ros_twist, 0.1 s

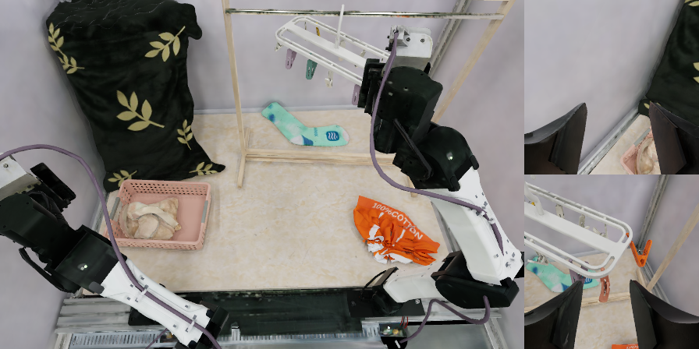R 302 -231 520, 96 -28 -5, -28 -96 8, 49. L 150 471 428, 75 66 0, 66 -75 0, 62. Camera -184 18 932, 56 0 -83, -3 -100 -2

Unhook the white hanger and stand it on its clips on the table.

right_twist: {linear: {x: 0.084, y: 0.064, z: -0.003}, angular: {x: -0.02, y: 0.01, z: 0.12}}
right_gripper: {position: 0.048}
left_twist: {linear: {x: 0.000, y: 0.000, z: 0.000}, angular: {x: 0.00, y: 0.00, z: 0.00}}
left_gripper: {position: 0.062}
